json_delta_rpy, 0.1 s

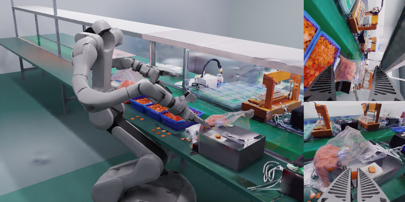R 651 -121 175, 65 49 -59, 59 -80 -1, 16. L 371 246 257, 94 -3 -34, 34 1 94, 119. Camera 908 -1672 869, -32 88 -34, 94 34 0

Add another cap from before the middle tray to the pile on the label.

{"right": {"position": {"x": 14.5, "y": -6.9, "z": -2.7}, "grip": 0.12}}
